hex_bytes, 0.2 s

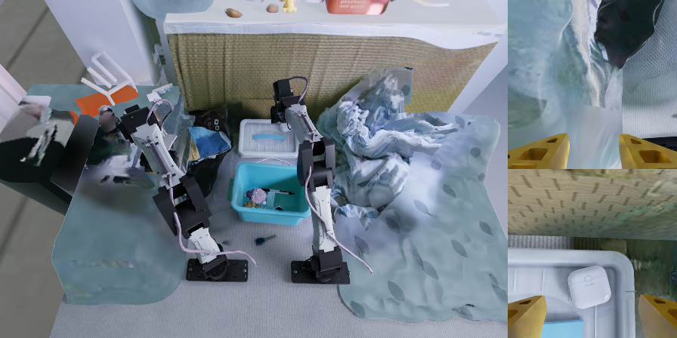R 130 891 775, 12 83 55, 99 -13 -1, 62. L -275 775 447, 0 100 1, 99 0 -12, 32. Camera 994, 0 86 51, 100 0 0

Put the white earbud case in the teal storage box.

805800803800800800570800800800800800800A72
